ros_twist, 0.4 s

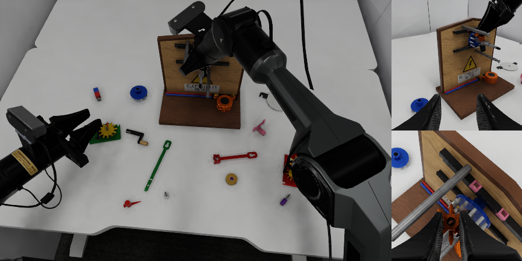R 490 1 222, 49 32 -81, 72 -67 17, 13. L 296 204 219, 82 -54 -17, -55 -84 0, 31. Camera 16 -43 702, 50 5 -87, 10 -99 0

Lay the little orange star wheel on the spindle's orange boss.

right_twist: {linear: {x: -0.001, y: -0.001, z: -0.010}, angular: {x: 0.00, y: -0.01, z: 0.00}}
right_gripper: {position: 0.005}
left_twist: {linear: {x: 0.000, y: 0.000, z: 0.000}, angular: {x: 0.00, y: 0.00, z: 0.00}}
left_gripper: {position: 0.032}
